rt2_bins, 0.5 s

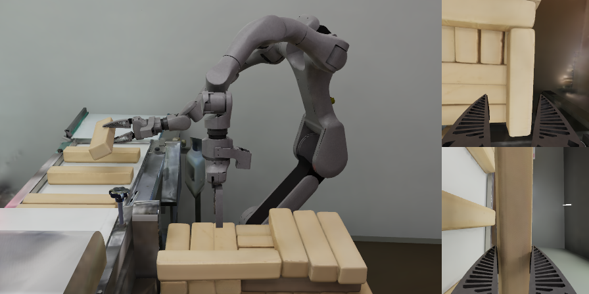R 732 -405 192, 97 -22 -13, 13 -3 99, 66. L 540 483 191, 4 13 -99, 29 95 13, 99. Camera 977 1682 876, -33 -88 -34, -94 35 0

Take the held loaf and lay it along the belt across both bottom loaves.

0 145 76 111 129 134 105 124 128 128 128 128 128 128 41
